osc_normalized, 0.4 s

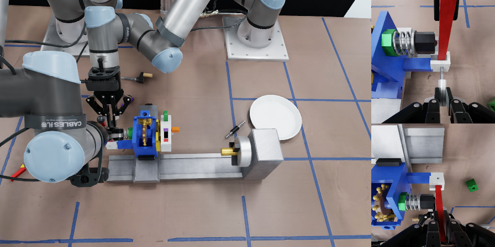R 544 -160 173, -58 -2 -82, 2 -100 1, 12. L 469 -162 85, 58 1 -81, 2 -100 0, 12. Camera 869 17 792, -49 6 -87, 2 100 5

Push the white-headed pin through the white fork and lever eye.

[0.000, 0.000, 0.000, 0.000, 0.000, 0.000, 1.00, -0.027, -0.004, 0.003, 0.000, 0.000, 0.000, 1.00]
